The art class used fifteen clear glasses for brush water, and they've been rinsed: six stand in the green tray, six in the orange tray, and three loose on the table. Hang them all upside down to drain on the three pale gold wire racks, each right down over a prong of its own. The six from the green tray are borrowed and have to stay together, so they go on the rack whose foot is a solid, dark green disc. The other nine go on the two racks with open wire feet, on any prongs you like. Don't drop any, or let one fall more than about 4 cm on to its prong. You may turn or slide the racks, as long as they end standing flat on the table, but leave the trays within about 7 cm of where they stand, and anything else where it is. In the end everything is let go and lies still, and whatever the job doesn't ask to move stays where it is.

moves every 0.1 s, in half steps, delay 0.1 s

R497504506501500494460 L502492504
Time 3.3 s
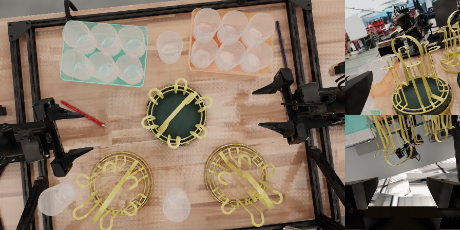C587 R550653263400504491507471404080 L449648248599501515514533407080

R495506514503498490460 L503484510
R492510525506496480462 L506464521
R489514533506496472482 L510454527
R488514539509496469493 L509442531498498500500
R486520543509496465500 L509442533496498502500
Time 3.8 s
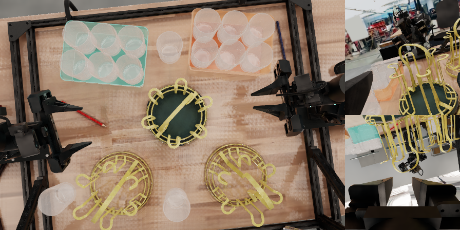C587 R548655269403520490504473404031 L450641253599500516515533407080

R486520545509496465500 L509444533491494505500
R486520545507496464500 L509446531487492507500
R486522543507496463500 L509450531483488509500
R486524543507496463500 L509456531483488509500
R488522543507496463500 L508460525483488509500
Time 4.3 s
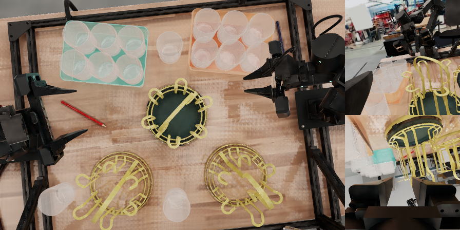C587 R545662280415552489500479402030 L452627261597507522520524405080

R488520543509496465500 L506464525483488511500
R488520539507496464500 L506470521483488511500
R491520535507498464500 L506472521483488509500
R493520532507498463500 L505478516483486509500
R493518530509496463500 L503480514483486509500
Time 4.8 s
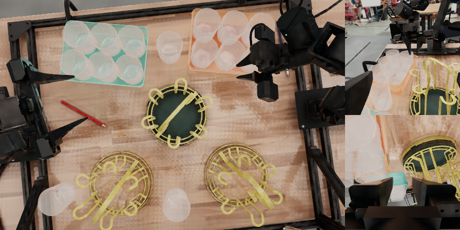C587 R542668290436577491497485401030 L454620266593520531529512405080

R494518526507496463500 L503486512483488511500
R496516522507496466500 L503490510483490511500
R499510512504498478500 L501496506489494507500
R499510510504498478500 L500498504494494503500
R497510508506498476500 L502498502494494503500
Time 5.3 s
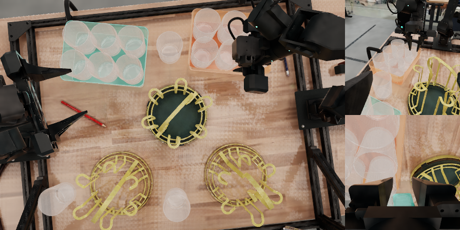C587 R542671295460591493498491400030 L454617269588530536537503407080

R499510510506498478500 L502498502494496503500
R499510506504498478500
R499508506504498476500
R500508504506498476500
R502508504504498480500
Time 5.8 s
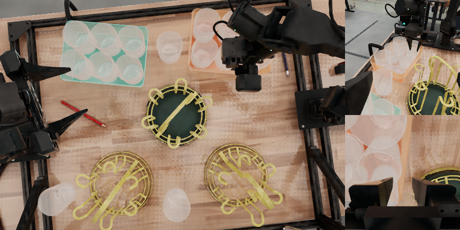C587 R541674297479598497499497400030 L455616269587532537539500408080

R502508502504498482500
R500504500503500490500
R500504500
hold
hold
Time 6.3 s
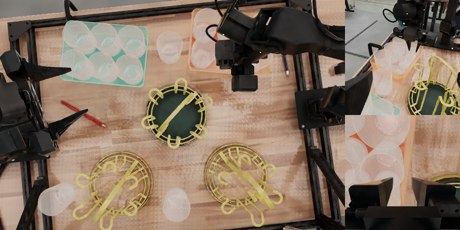C587 R542675297489599500500500400030 L455616269587533537539500408080

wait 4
R500508500
R502518500
R502524500
R500524500
R500516500
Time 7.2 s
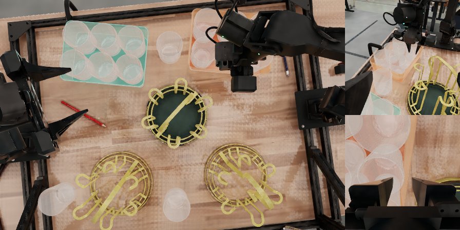C587 R542679297489599499499499400030 L455616269587533537539500408080

R500512502
R500512500
R500514500
R500508500
R500506500
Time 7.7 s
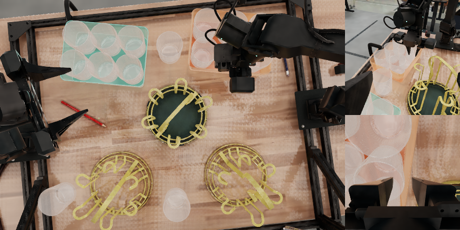C587 R542682297489599499499499400030 L455616269587533537539500408080

R500508500
R500508500
R500506500500500500469
R500504500500500500469
R500504500498500500482
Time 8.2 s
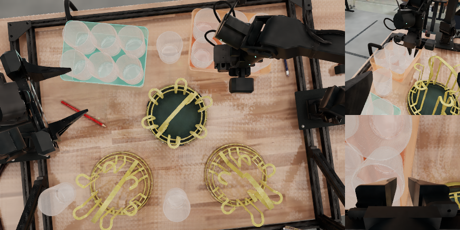C587 R542684297489599499499499400011 L455616269587533537539500408080

hold
hold
hold
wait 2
R500488500 L506502499
R500476500 L514502497
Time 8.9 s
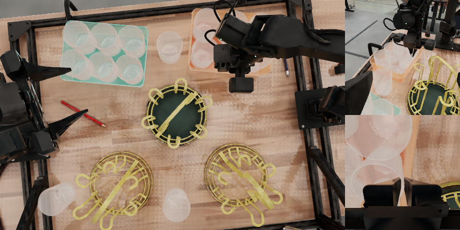C587 R542684297489599499499499400003 L455616269587533537539500408080

R500450500 L528508497
R500430500 L539514495
R498450500 L528510497
R498450500502500504497 L526510498500500496500
R498438498 L532510497501500494500
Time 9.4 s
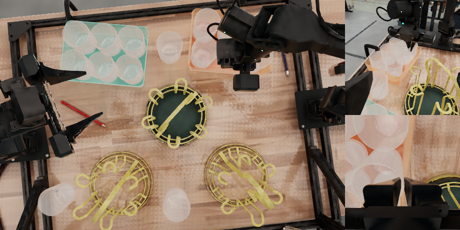C587 R542673297489599498499498400003 L462618268587532537538501408080

R498442500 L530510497
R493444491499500510497 L528508497501502494500
R485436485498498518497 L532508497503504488500
R487442485500498518497 L529510495503504490500
R486446481500498520497 L526508496503504492500
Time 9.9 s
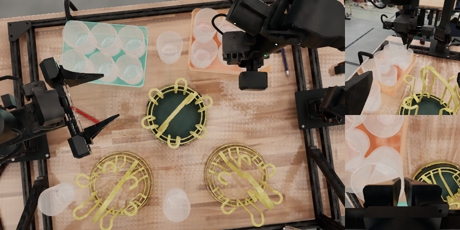C587 R540659295482598498500498400003 L470621267590526535537500407080

R478442472500500526497 L528510497503504490500
R478444472500500526497 L526510496501504490500
R477446468498498526497 L527508494503504490500
R475442464498498528497 L528508497503504490500
R477446466500498526497 L524506496503504492500
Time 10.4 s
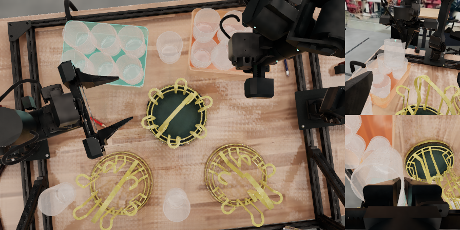C587 R535646289463593497501497400003 L476623266593517533533499406080

R477450462499498528497 L524504498503504490500
R474448457499498532497 L527508494503506488500
R479458466498500526497 L522508496501504490500
R483466466498500526497 L522506496501504490500
R481466460499498532497 L528506497503506488500
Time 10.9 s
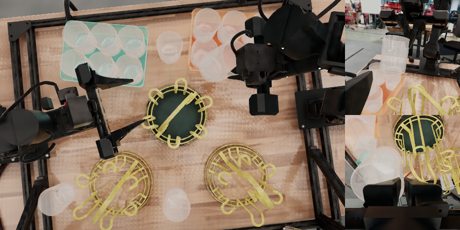C587 R529635279443582495503496400003 L483624265595509529530499404080

R480468456499496538497 L530506497505506486500
R483472460498498540497 L528506497503506486500
R485478465498498540497 L526506496503506486500
R487478465496498540497 L526504496503506484500
R489480467497500538497 L524504496503506484500
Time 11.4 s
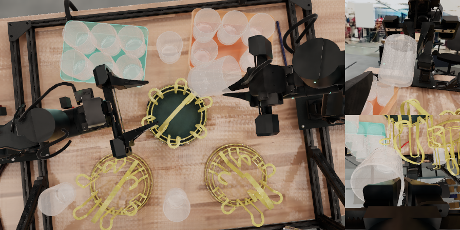C587 R524630269420560493506496400003 L490625264597496524524498403080

R491482469499498538497 L522502496503506486500
R490484473498498540497 L520500498505506486500
R492486477499498538497 L518498498505506484500
R495488486498500524497 L510498499503504490500
R497488490498500524497 L508500499501504492500
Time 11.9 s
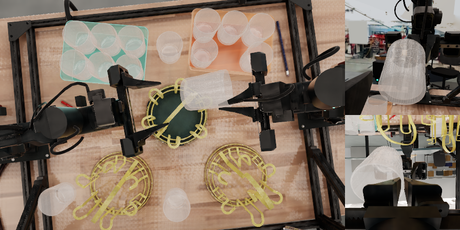C587 R521627262406533491509497400003 L495625264597483519519499402080

R497488488498500528497 L510500499501504490500
R497490488500498524497 L508498499503504490500
R499488492500498524497 L508496499503504492500
R499488492499500528497 L508496499503504490500
R499488492498500526497 L508496501503504490500
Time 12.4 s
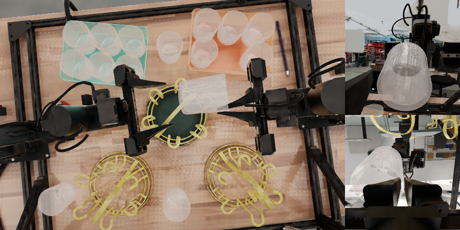C587 R520626259402514490510498401003 L497625263596476516516500401080

R501488494498498528497 L506496501501504492500
R500488496497498532497 L508494501501504494500
R500490496498498522497 L506496501
R500492496499500514497 L502496500
R500494498501500512497 L502498500
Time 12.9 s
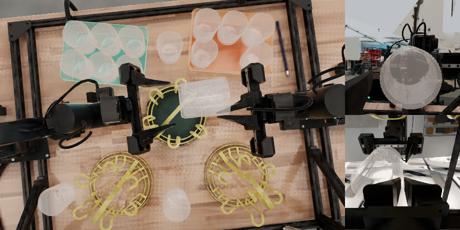C587 R520624258401493489512498401003 L499624264595470513513500401080

R502494500501500510497
R502492502
R502494500
R500494500
R500496500
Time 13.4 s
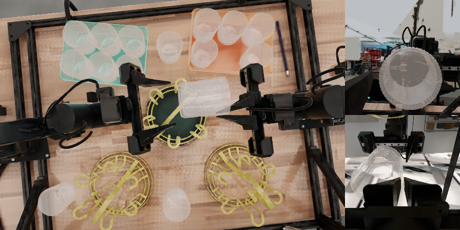C587 R520624258401489489511499401003 L499624264595470513513500401080

R500494500
R502494500
hold
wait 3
L506502501500502498500
L512502503
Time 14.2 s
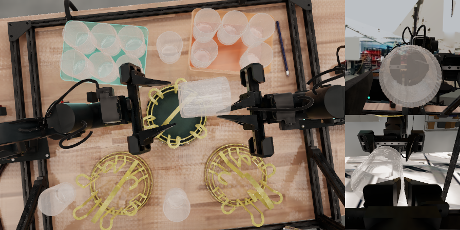C587 R520624258401488489511499401003 L499624264595470512513500401080

L516500505500504498500
L517500508
L516502505
L516500503
L516500501
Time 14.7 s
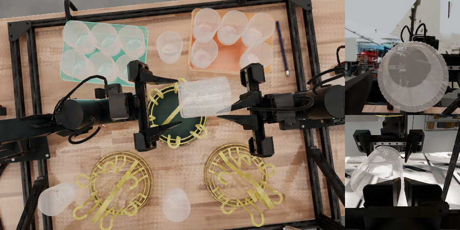C587 R520624258401488489511499401003 L503624265595469510511500401080

L514500501
L512500503
L510500503
L510500503
L510500501
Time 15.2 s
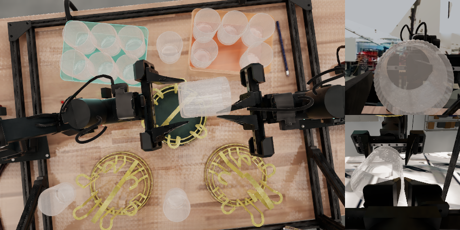C587 R520624258401488489511499401003 L506624265595469510511500401080

L508500501
L504500500500500500477
L502500500500500500477
L500498500500500500486
L500500502500500500488
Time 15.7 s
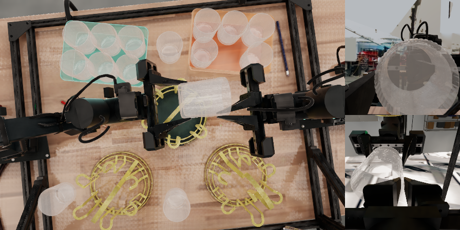C587 R520624258401488489512499401003 L507624265595469510511500401070

L500500500500500500488
L500500500500500500488
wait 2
R500500500498500500527
R500500500498500500527
R512500499500500500520 L496500500
R522504502 L492496499
R537508507500500496500 L482498496
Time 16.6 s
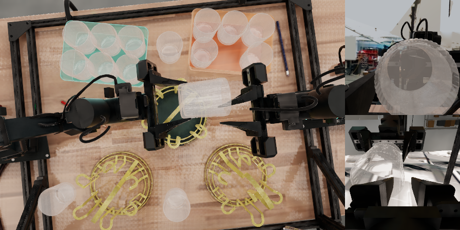C587 R522623258401487489512499401029 L507625265595470510511500401070

R547512510 L476498494
R546530524501500488500 L464502477501502506490
R541544538502500482500 L457506462503504514490
R530556545500502476500 L458506448506506521490
R520558546500502474500 L463508442506508523490
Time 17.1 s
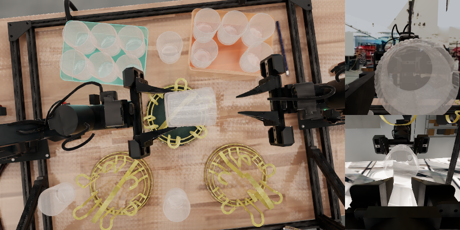C587 R532628264401496490511499401029 L499625259597476508508502400070

R513546537502500478500 L472506453504506518490
R511544539502500478500 L476506454504506520490
R510548545502500476500 L477508444504506524490
R509540537500502480500 L482506452504506518490
R507540537500502478500 L482504454504506518490
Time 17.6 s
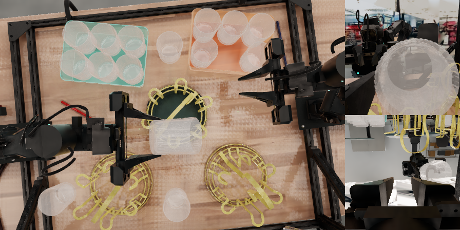C587 R536640275402515491509497400029 L493628245600495500501507400070

R506546547501502472500 L479504446506508523490
R507534535502500480500 L484502456504506518490
R507532535500500480500 L484504458504506520490
R506542547500502474500 L480502450504506524490
R509546557501504468500 L475504438505510531490
